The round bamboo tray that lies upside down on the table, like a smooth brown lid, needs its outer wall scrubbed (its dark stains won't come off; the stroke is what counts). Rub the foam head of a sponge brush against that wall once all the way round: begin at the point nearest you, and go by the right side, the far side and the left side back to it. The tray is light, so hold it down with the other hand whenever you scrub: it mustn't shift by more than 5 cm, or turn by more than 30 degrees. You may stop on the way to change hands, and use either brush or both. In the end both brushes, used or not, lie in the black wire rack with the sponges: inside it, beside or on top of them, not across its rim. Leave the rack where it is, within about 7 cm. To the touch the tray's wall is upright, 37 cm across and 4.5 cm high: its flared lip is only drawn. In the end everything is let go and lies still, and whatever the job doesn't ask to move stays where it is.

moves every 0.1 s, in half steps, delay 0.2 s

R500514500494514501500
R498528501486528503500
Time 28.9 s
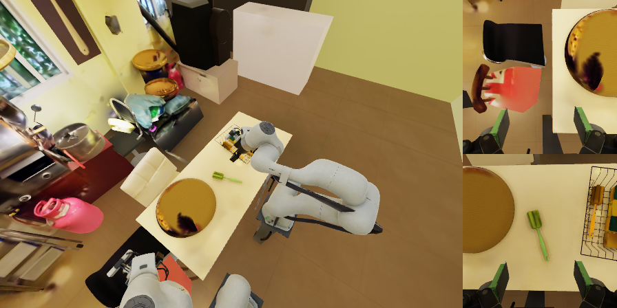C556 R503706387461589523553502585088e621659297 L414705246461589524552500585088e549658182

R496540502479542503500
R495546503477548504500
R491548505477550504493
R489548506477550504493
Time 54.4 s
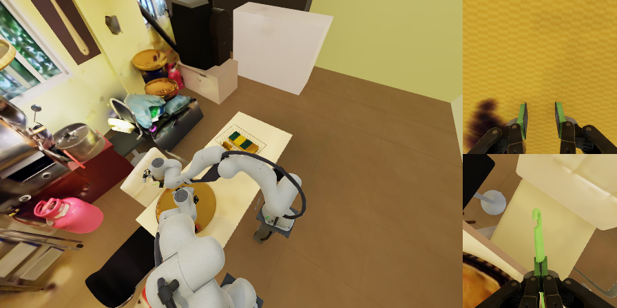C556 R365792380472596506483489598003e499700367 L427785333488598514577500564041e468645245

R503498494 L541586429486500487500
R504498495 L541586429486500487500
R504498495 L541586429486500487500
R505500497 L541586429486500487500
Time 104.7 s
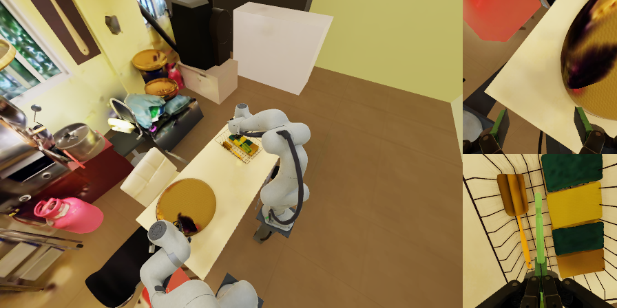C556 R513763465496600501578503562001e559642368 L433752275500600500483500599088e505634195

R536520569499484489500
R530520559497486490500
R529520553497488490500
R530520547497490490500
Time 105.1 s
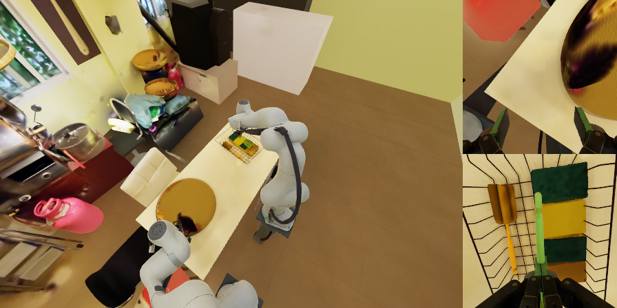C556 R515763472496600501574502567001e559645372 L433752275500600500483500599088e505634195

R530522543497492490500
R532522542497492490500
R534522541497492490500
R534522541497492490500
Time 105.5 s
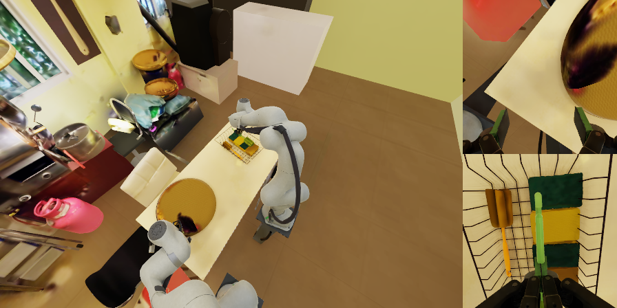C556 R516762476495600501571503571001e559647375 L433752275500600500483500599088e505634195

R534522534496494489500
R534522529496496489500
R532522526496498489500
R533522523499498489500
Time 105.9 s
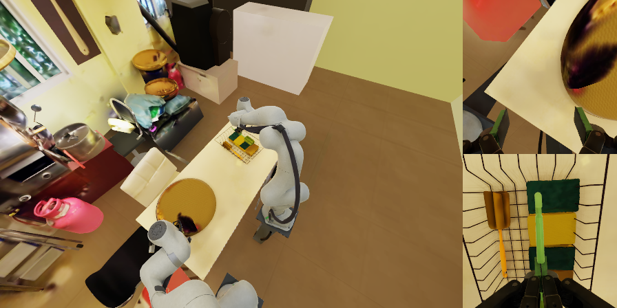C556 R516762479495600501569503573001e559648376 L433752275500600500483500599088e505634195

R534524520499498489500
R534524520499498489500
R528522519497500490500
R517514514498500492500
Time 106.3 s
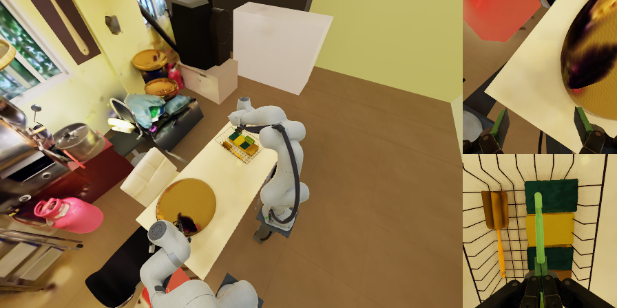C556 R518763480497600501568502573001e559649378 L433752275500600500483500599088e505634195

R505508509
R497500504
R496496497
R497494495
